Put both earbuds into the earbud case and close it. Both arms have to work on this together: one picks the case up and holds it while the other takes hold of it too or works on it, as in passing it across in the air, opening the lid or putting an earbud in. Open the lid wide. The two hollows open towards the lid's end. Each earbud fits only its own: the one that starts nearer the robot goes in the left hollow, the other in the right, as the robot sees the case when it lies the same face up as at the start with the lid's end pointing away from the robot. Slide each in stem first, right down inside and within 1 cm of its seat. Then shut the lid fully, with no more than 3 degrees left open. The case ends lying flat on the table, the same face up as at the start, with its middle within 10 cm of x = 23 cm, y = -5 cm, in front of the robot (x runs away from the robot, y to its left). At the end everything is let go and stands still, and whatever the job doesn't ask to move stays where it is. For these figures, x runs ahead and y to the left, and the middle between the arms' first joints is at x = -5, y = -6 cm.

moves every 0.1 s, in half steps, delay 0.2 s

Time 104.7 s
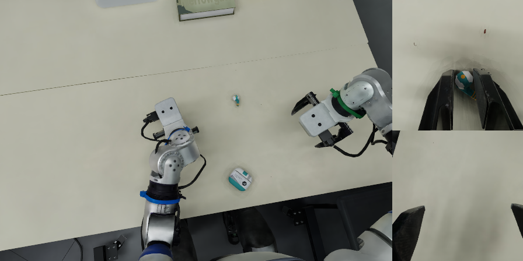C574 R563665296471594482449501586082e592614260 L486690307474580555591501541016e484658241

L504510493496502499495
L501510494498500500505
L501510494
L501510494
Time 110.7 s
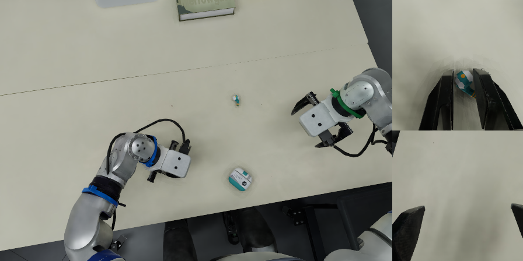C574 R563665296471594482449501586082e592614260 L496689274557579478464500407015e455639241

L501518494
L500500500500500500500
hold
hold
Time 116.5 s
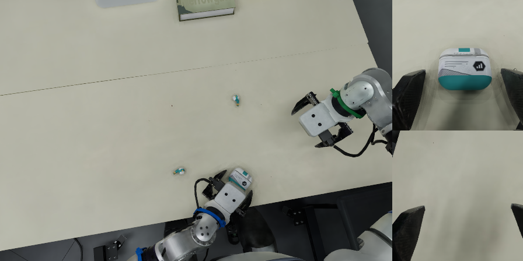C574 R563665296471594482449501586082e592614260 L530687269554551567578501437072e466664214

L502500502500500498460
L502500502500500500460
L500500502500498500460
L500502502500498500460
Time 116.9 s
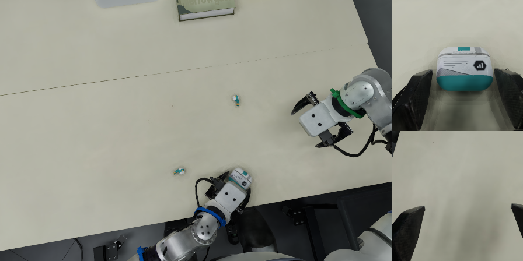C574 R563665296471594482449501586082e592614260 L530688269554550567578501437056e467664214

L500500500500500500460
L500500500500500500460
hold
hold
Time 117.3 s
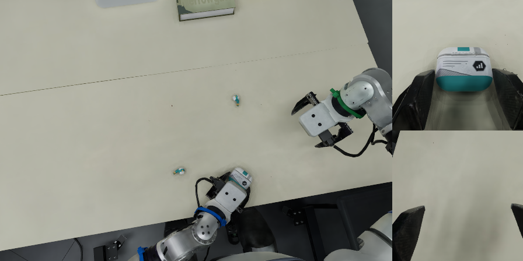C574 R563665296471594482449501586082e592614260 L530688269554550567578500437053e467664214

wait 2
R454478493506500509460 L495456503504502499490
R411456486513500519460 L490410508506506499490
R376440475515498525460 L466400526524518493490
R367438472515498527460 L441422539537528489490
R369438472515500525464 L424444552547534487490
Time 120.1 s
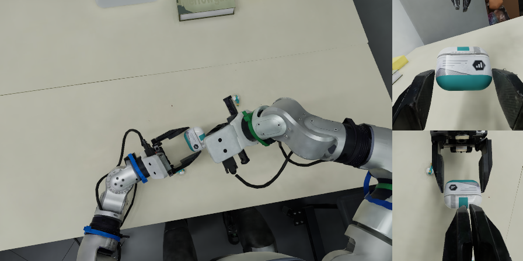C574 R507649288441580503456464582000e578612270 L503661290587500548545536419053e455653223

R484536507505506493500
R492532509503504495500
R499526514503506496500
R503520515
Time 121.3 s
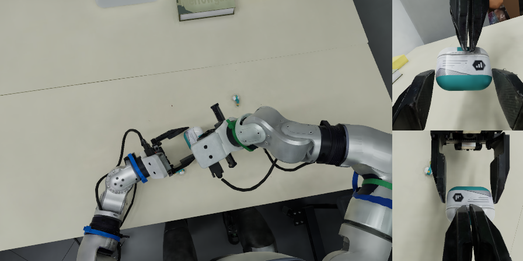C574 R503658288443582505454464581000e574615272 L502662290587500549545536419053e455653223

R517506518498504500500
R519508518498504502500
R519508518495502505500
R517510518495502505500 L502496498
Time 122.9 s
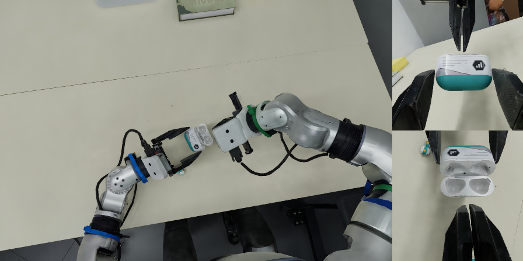C574 R511660295440580503456464582000e581618269 L503661290588499548545537419053e455653223

R496480487 L498504502
R499496496
R498496498
R498496500
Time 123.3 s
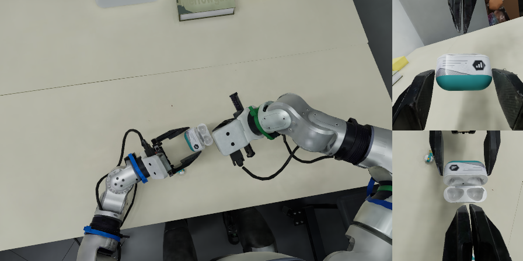C574 R511655292440580503456464582000e581615269 L503661290588499548545537419053e455653223

R498496500
R498496500
hold
hold
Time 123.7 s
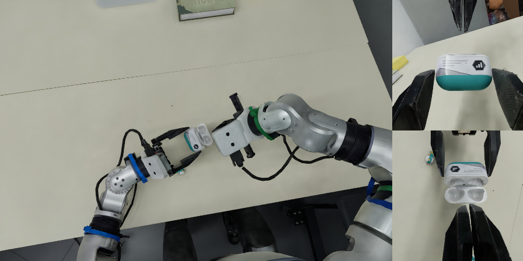C574 R511655292440580502456464582000e581615269 L503661290588500548545536419053e455653223

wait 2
R506492532504520513539
R512488562507542524539
R516484583508556532529
R515484587507558534509
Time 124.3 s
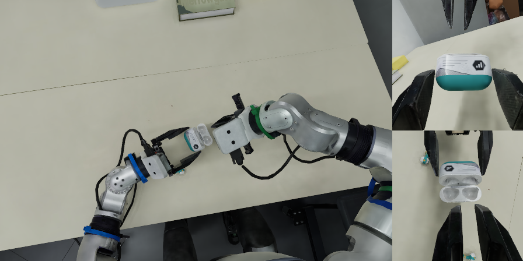C574 R511653295437577508463461584020e582615268 L503661290587500548545536419053e455653223

R515482589507558534500 L473496513504484501490
R520480596507562534500 L446492524508468502490
R524480596507564534500 L428490533510458502490
R522482594507562534500 L428486533512458502490
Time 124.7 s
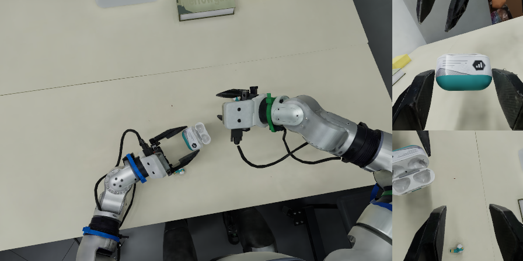C574 R513651309430563534501453588039e585618266 L500661291585500553550537421053e454653222

R529492591506562534500 L426484534514458503490
R533498588504564533500 L424486534513458505490
R548522579496566530500 L422488533513458505490
R558538569491566527500e484556499 L420490533511456504490
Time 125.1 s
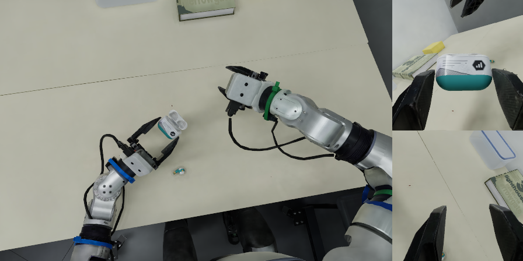C574 R517648324436547561541454579039e584624267 L487659297568496573567542439053e452652218

R576572550480564520500e492560490 L420490533511456504490
R585592535474560519500 L420490533509456506490
R555604511467540520500 L447498520505470505490
R512610490465518524500 L476502509504486503490
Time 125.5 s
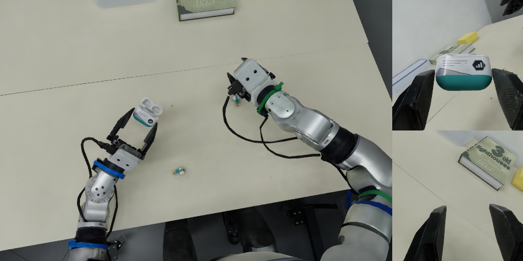C574 R527658334456545578574469560039e581633266 L473657303547492588580547461053e452652217

R445576467473482521500 L494502501
R403546454482456519500
R392526438489438512500
R404518430492434509500
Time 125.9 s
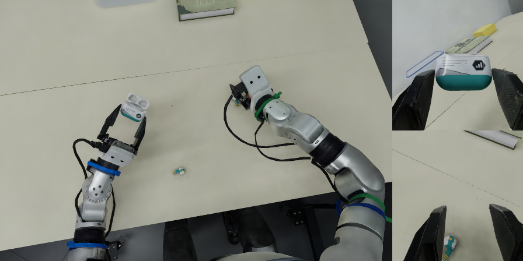C574 R527674332454554571580491559039e579640265 L468657305539491592582548470053e452652217

R430510423495432503500
R441510415498430500500
R458506412499430496500
R467506410499430494500
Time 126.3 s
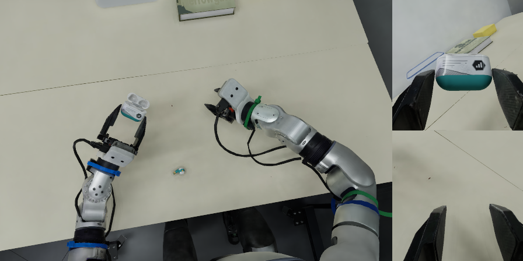C574 R510677320428553544552499585039e576641266 L468656305539490592582549470053e452652218

R473504409499430494500
R474506405499428494500
R478506408501428494500
R478508408499430494500
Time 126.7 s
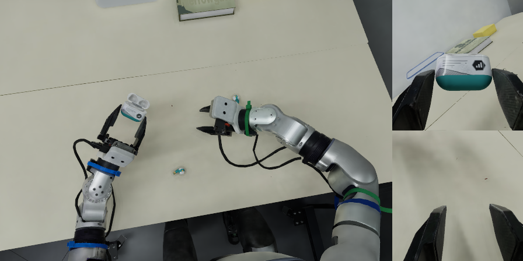C574 R503676305417554511513500599039e575639267 L468657305539490592582549470053e452652217

R478508408499430494500
R479508408500430492500
R486528418500436492500
R490548429500444492500e446530495
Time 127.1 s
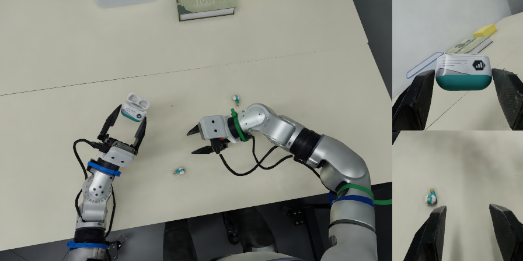C574 R497675288420555476471500596039e570638269 L468657305539490592582549470053e452652217

R496542456501466494500e463528493
R503524484501486496500
R508510500
R505508497
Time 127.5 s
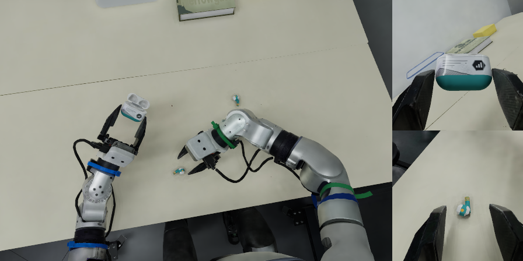C574 R494680277432557454445501583039e562641269 L468657305539490592582549470053e452652217

R503508495
R503506495
R503506496
R503504496
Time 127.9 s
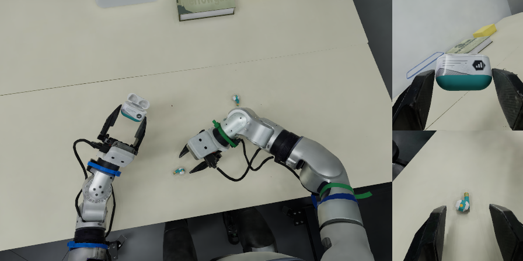C574 R494681278432558454445501583039e562641269 L468657305539490592582549470053e452652217

R502504498
hold
hold
hold
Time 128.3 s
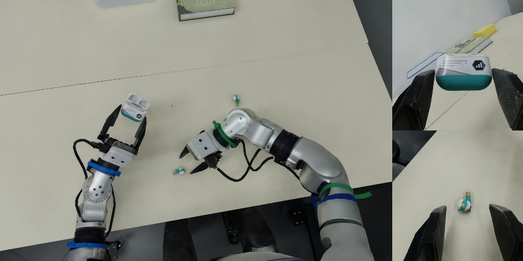C574 R495681277433558454444501583039e562642269 L468657305539490592582549470053e452652217

R496508497
R493518493
R489524492502498500500
R489524494
R493516496
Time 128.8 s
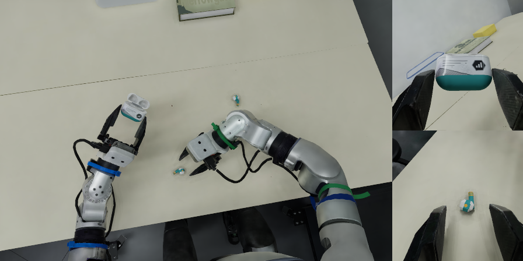C574 R494683276433558453443502582039e561643269 L468657305539490592582549470053e452652217

R495516497
R495516497
R495514497
R496514499
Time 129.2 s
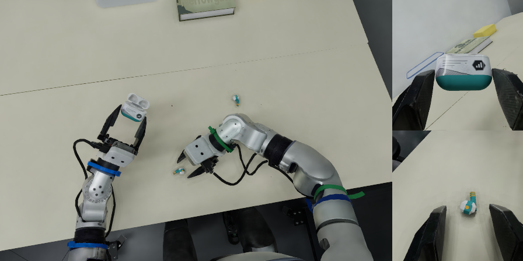C574 R493686275434558453443501582039e559644268 L468657305539490592582549470053e452652217

R496514499
R496516499
R500516500
R500510500
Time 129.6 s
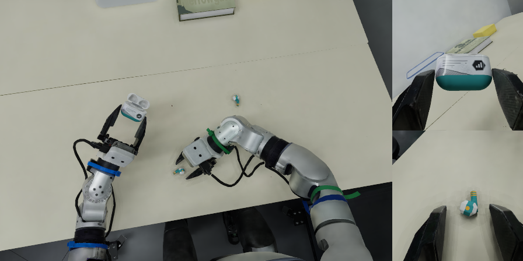C574 R492688275433558453443501582039e557645267 L468657305539490592582549470053e452652217

R502506500
R502506498498500498495
R502506498498500498495
R502506500500500498490
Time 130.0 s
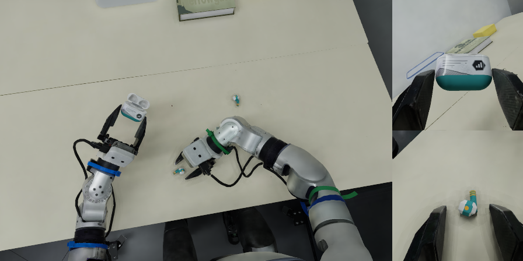C574 R491689275433558453443500582038e556646267 L468657305539490592582549470053e452652217

R500506500500502498490
R502504502500502498490
R502504500498502498490
R504506503498502498490
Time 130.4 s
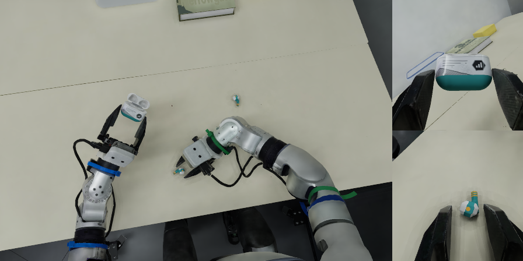C574 R491689274433557452442500581026e556646267 L468657305539490592582549470053e452652217

R502504502500502498490
R502504500500500498491
R502504500500500498495
R504504503500502498495
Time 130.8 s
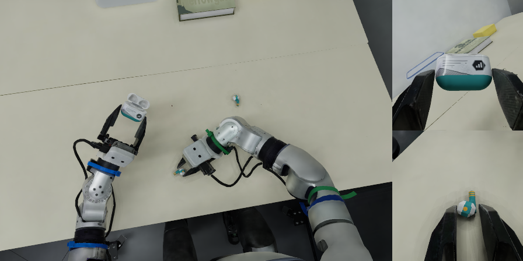C574 R491689274433557452442500582018e556646267 L468657305539490592582549470053e452652217

R502504500500500498495
R502504500500500498505
R504504503
R502504500
R502504500
R502504500
R502504500
R502504500
R509456508503500496500 L529504489496516499490
R513410517507500495500 L556508476492530498490
R533386539522498492500 L576510466488542498490
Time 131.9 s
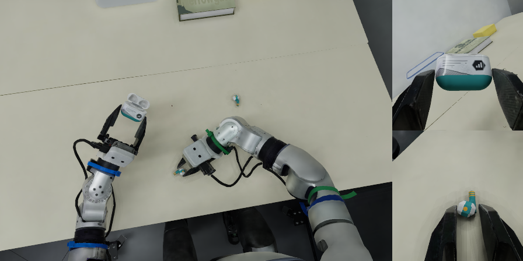C574 R492689275433558453443501582018e557645267 L468657305540491591582549469053e452652217

R535384550532494494500 L578510465489544496490
R554394566539498489500 L578512465489544496490
R560398567541498488500 L580510465489544496490
R564394560544502486500 L583510463489546496490
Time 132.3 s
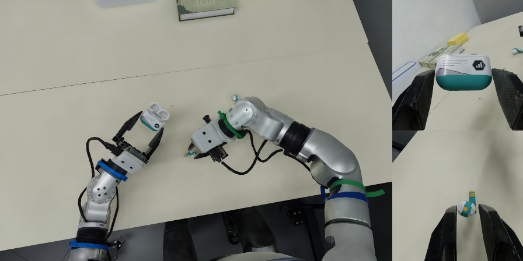C574 R500674285438570465445493583018e566634272 L480659300559496580573546449053e452652218

R565388554544502486500 L583510463489546494490
R542408533539502489500 L581512463489544494490
R517434516532502492500 L579512463489544496490
R486474497519498498500 L550510475490528498490
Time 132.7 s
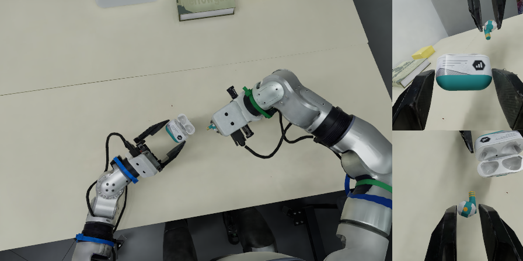C574 R512657297445582486446478582018e574621272 L494660294578498562557541429053e453653220

R471500492510498502500 L525508489492514498490
R465514489 L507504497496504499490
R469520490
R481510494
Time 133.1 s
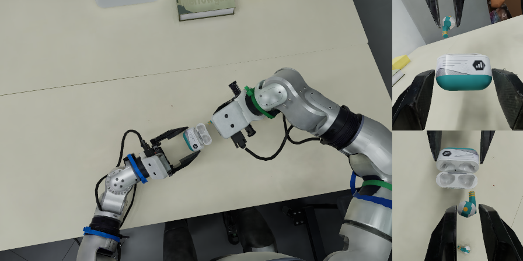C574 R511654297447585494446472580018e575617272 L502661290587500549546538419053e455653222

R489500496
R494492499
R495492497
R496492497
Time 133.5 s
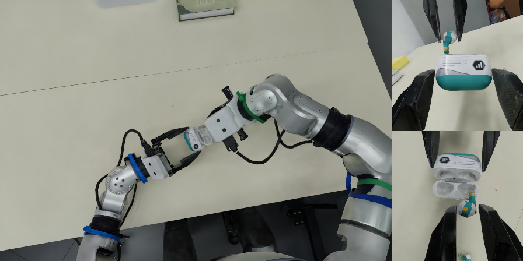C574 R509657297447585494447472580018e574619272 L503661290587500549545537419053e455653223

R496492497
R496492499
R496492499
R498494500
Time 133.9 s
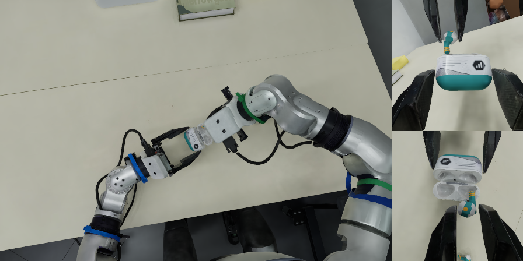C574 R509657296447585494446472579018e574619272 L503661290587500549545537419053e455653223

hold
hold
hold
hold
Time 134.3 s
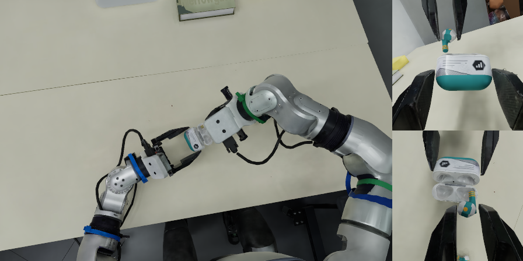C574 R508656296446584494446471579018e574619272 L503661290587500549545537419053e455653223

R496502499
R492504498
R491508496
R489510496498500500500
R495508497
R496508497
R502506502
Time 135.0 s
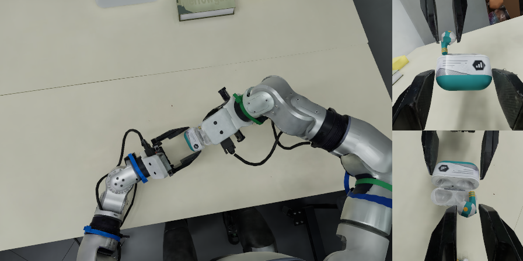C574 R507656295446584494445471579018e573619273 L503661290587500549545537419053e455653223

R502506502
R502504502
R502504502
R500504500
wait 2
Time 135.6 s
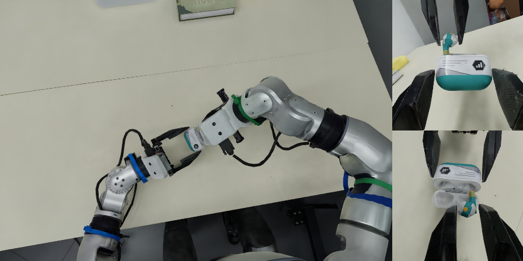C574 R506657295447584493445471579018e572619273 L503661290587500549545537419053e455653223

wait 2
R500504502
R498506502
R496506501
R496504499
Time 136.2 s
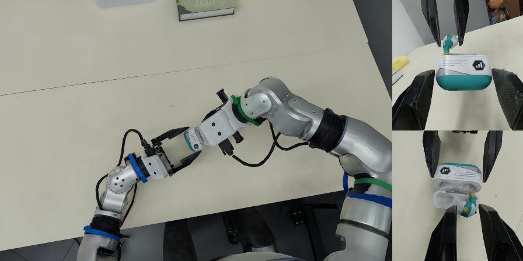C574 R506657295447584493445472579018e572619273 L503661290587500549545537419053e455653223

R496504499
R496504499
R494504499
R496504499
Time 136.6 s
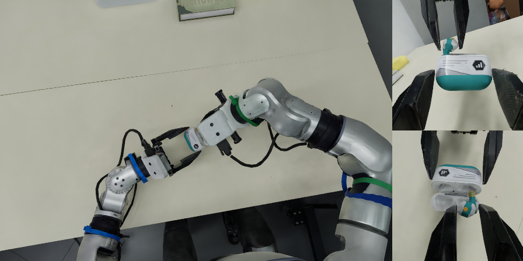C574 R505658295446584493446472579018e572620273 L503661290587500549545537419053e455653223

R494504499
R494504501
R494504499
R494504499
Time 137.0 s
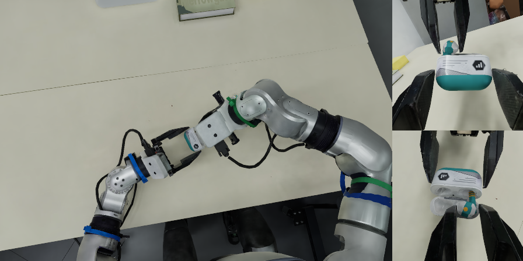C574 R504658294446584493445472579018e571620273 L503662290587500549545537419053e455653223

R494504499
R493506496
R493506496
R493504496
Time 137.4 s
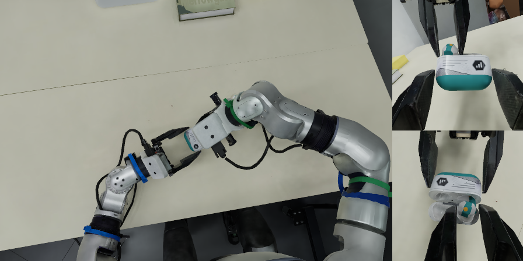C574 R503659294446584493446472579018e570620273 L503662290587500549545537419053e455653223

R495506497
R493506495
R495504495
R495502495
